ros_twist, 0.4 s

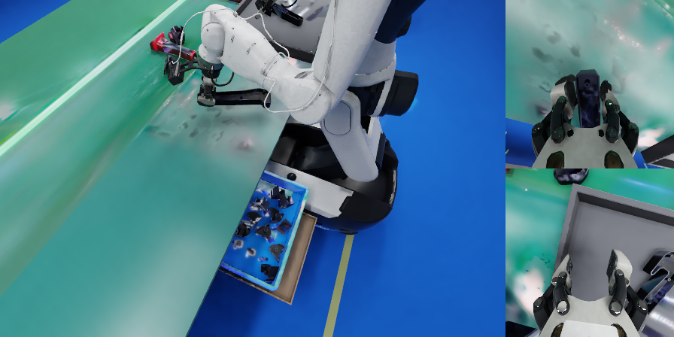R 389 -271 101, 59 17 -79, 27 -96 0, 67. L 363 252 63, 23 12 -97, 44 -90 -1, 42. Camera -1 728 643, 15 -44 -88, -91 -40 4

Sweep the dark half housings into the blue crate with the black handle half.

right_twist: {linear: {x: 0.000, y: 0.000, z: 0.000}, angular: {x: 0.00, y: 0.00, z: 0.00}}
right_gripper: {position: 0.068}
left_twist: {linear: {x: 0.040, y: -0.132, z: -0.014}, angular: {x: -0.02, y: -0.01, z: -0.23}}
left_gripper: {position: 0.000}
